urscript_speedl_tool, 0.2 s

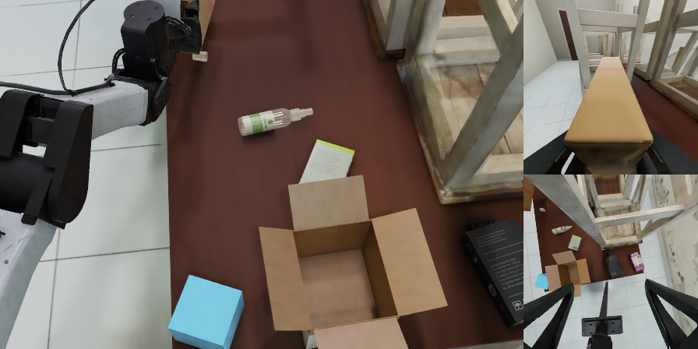R 360 354 273, 1 88 48, 100 0 -2, 98. L -148 641 722, 16 14 98, 99 -3 -16, 46. Camera 850, -1 86 51, 100 1 0

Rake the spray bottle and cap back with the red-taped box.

speedl(in_tool([0.000, 0.000, 0.000, 0.00, 0.00, 0.00]), a=5) # right
rq_move(0) # right
speedl(in_tool([0.014, -0.014, 0.020, 0.04, 0.07, -0.01]), a=5) # left
rq_move(255) # left
